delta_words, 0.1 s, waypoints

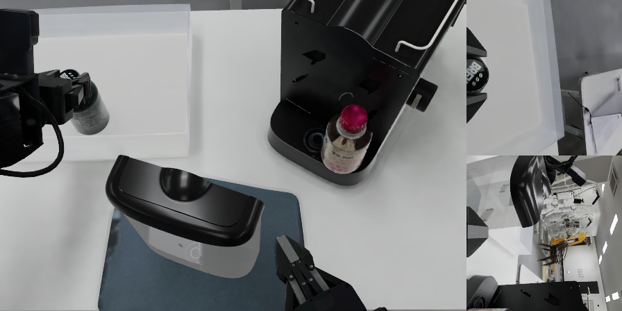R 36 671 183, -46 9 88, 89 10 45, 0. L -283 700 461, 11 67 73, 99 0 -15, 40. Camera 843, -4 90 42, 100 4 0

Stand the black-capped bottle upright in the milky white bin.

R right 0 L down 12 tipaway 0 close 40
